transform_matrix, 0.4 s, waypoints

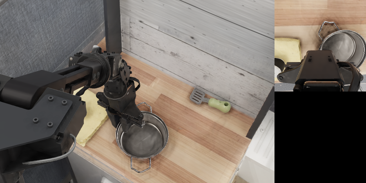R 264 62 29, 0 -10 -99, -1 -99 10, 11. Camera 0 -150 615, 47 32 -82, 56 -83 0
matrix: 1.000 -0.007 0.005 0.264 -0.007 -0.995 -0.102 0.062 0.005 0.102 -0.995 0.029; gripper: 0.011

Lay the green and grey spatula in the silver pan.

matrix: 1.000 -0.005 -0.003 0.262 -0.005 -0.994 -0.106 0.059 -0.003 0.106 -0.994 0.025; gripper: 0.023
